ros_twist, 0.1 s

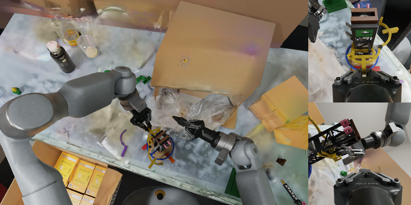R 422 -55 228, 52 85 -2, 38 -21 90, 0. L 394 46 145, -38 -31 -87, -64 77 0, 10. Camera 151 36 1158, 34 -1 -94, -4 -100 0

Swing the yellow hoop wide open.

right_twist: {linear: {x: 0.000, y: 0.000, z: 0.000}, angular: {x: 0.00, y: 0.00, z: 0.00}}
right_gripper: {position: 0.000}
left_twist: {linear: {x: -0.010, y: -0.009, z: -0.002}, angular: {x: 0.00, y: 0.00, z: 0.00}}
left_gripper: {position: 0.000}
